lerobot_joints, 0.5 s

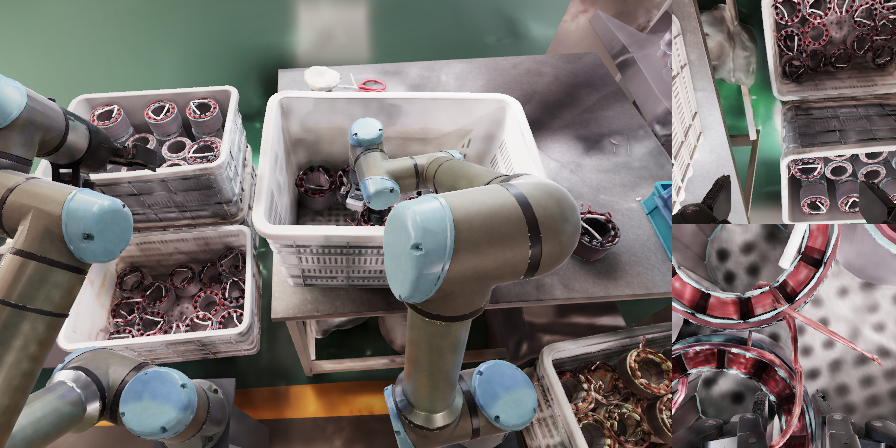R joints 100 -72 111 -129 -91 30, 501 -92 63, -1 0 -100, 34 94 -1, 34. L joints 72 -126 111 -103 -83 -14, 374 362 430, 47 -1 -88, 3 100 0, 88. Camera -124 -23 982, 54 1 -84, -2 -100 -2
{"right_j1.pos": 99.6, "right_j2.pos": -72.3, "right_j3.pos": 111.5, "right_j4.pos": -129.2, "right_j5.pos": -90.6, "right_j6.pos": 30.3, "right_grip.pos": 38, "left_j1.pos": 71.9, "left_j2.pos": -126.1, "left_j3.pos": 111.2, "left_j4.pos": -102.8, "left_j5.pos": -83.0, "left_j6.pos": -14.0, "left_grip.pos": 100}

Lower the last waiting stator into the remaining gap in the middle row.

{"right_j1.pos": 97.1, "right_j2.pos": -82.4, "right_j3.pos": 104.9, "right_j4.pos": -113.5, "right_j5.pos": -88.5, "right_j6.pos": 25.6, "right_grip.pos": 39, "left_j1.pos": 71.9, "left_j2.pos": -126.1, "left_j3.pos": 111.2, "left_j4.pos": -102.8, "left_j5.pos": -83.0, "left_j6.pos": -14.0, "left_grip.pos": 100}
